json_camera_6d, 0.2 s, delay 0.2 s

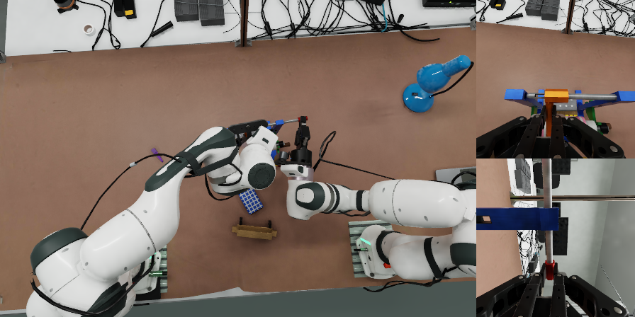R 238 -141 949, 7 -99 14, 1 -14 -99, 16. L 32 -79 951, -7 -37 93, 98 -17 1, 14. Camera 1203, 0 -14 -99
{"right": {"position": [0.238, -0.141, 0.949], "rotation": [-0.997, -0.075, 0.002, 0.008, -0.136, -0.991], "gripper": 0.016}, "left": {"position": [0.032, -0.079, 0.951], "rotation": [-0.159, -0.914, -0.374, 0.985, -0.174, 0.008], "gripper": 0.014}}

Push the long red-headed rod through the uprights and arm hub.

{"right": {"position": [0.232, -0.140, 0.948], "rotation": [-0.997, -0.076, 0.002, 0.008, -0.136, -0.991], "gripper": 0.000}, "left": {"position": [0.030, -0.079, 0.950], "rotation": [-0.159, -0.915, -0.372, 0.984, -0.176, 0.012], "gripper": 0.000}}
